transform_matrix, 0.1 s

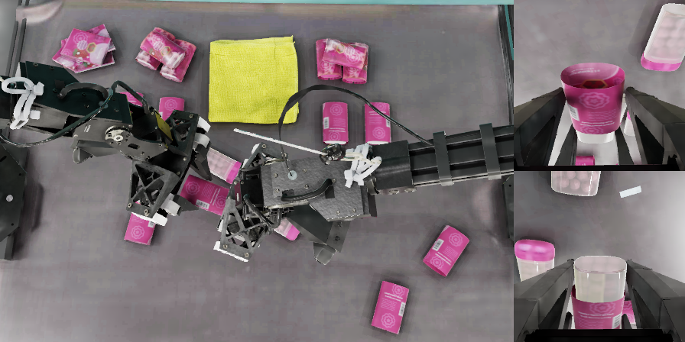R -15 34 71, 8 23 -97, -95 33 0, 34. L 9 97 73, -14 -34 -93, 94 -35 -1, 41. Camera -169 6 806, 28 1 -96, 2 -100 0
right matrix: -0.315 -0.946 0.081 -0.015 -0.917 0.325 0.231 0.034 -0.245 -0.002 -0.970 0.071; gripper: 0.034
left matrix: 0.321 0.937 -0.139 0.009 0.874 -0.350 -0.337 0.097 -0.364 -0.013 -0.931 0.073; gripper: 0.041

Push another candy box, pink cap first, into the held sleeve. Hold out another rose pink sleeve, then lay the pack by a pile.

right matrix: -0.316 -0.945 0.081 -0.011 -0.915 0.326 0.237 0.044 -0.251 0.000 -0.968 0.072; gripper: 0.048
left matrix: 0.321 0.937 -0.139 0.009 0.874 -0.350 -0.338 0.097 -0.366 -0.013 -0.931 0.073; gripper: 0.030
